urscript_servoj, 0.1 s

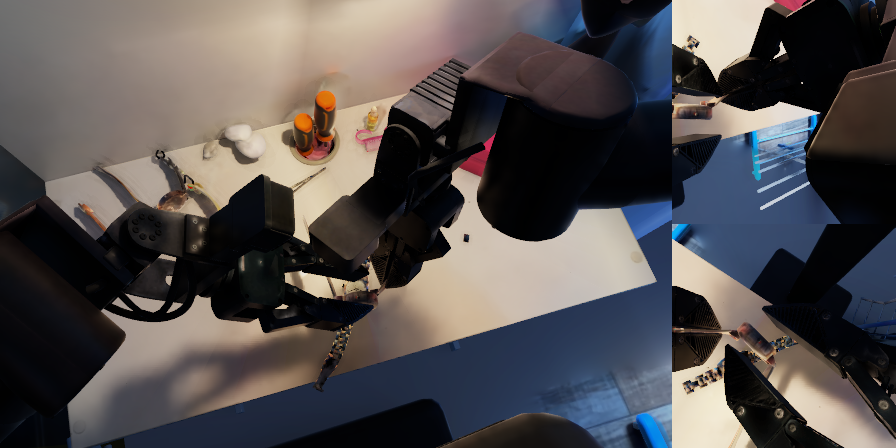R joints -80 -49 82 -133 -10 51 87, 296 -92 90, -25 13 -96, 84 53 -15, 2. L joints -42 42 -42 -138 37 65 -53, 279 -42 126, -21 -75 -63, -98 18 11, 35. Camera 163 13 698, 33 -9 -94, -27 -96 0
servoj([-1.4040, -0.8599, 1.4262, -2.3211, -0.1704, 0.8967, 1.5154]) # right
rq_move(250) # right
servoj([-0.7283, 0.7304, -0.7295, -2.4000, 0.6450, 1.1281, -0.9225]) # left
rq_move(169) # left

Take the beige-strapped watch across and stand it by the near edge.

servoj([-1.4404, -0.9445, 1.4677, -2.3307, -0.2034, 0.8143, 1.4912]) # right
rq_move(255) # right
servoj([-0.7188, 0.7752, -0.6614, -2.4355, 0.6779, 1.1847, -0.9033]) # left
rq_move(168) # left
